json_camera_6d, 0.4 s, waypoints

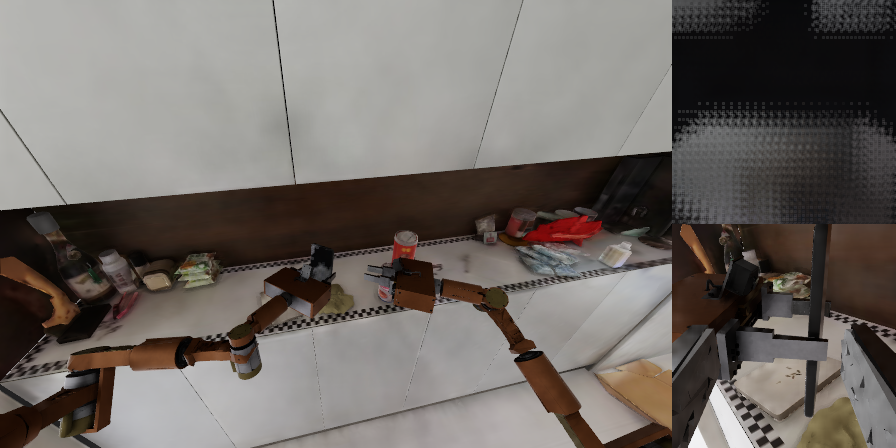R 91 128 597, -94 -14 30, 33 -31 89, 34. L -46 143 683, 50 -27 82, 86 24 -44, 76. Base. Camera 618, -2 -85 -52
{"right": {"position": [0.091, 0.128, 0.597], "rotation": [0.032, -0.941, -0.338, 0.326, -0.310, 0.893], "gripper": 0.034}, "left": {"position": [-0.046, 0.143, 0.683], "rotation": [0.077, -0.933, -0.351, 0.863, 0.238, -0.445], "gripper": 0.076}, "base": [0.000, 0.000, 0.000]}

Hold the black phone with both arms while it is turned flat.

{"right": {"position": [0.025, 0.204, 0.667], "rotation": [0.044, -0.945, -0.324, 0.502, -0.260, 0.825], "gripper": 0.034}, "left": {"position": [-0.046, 0.143, 0.683], "rotation": [0.078, -0.932, -0.353, 0.864, 0.240, -0.444], "gripper": 0.070}, "base": [0.000, 0.000, 0.000]}
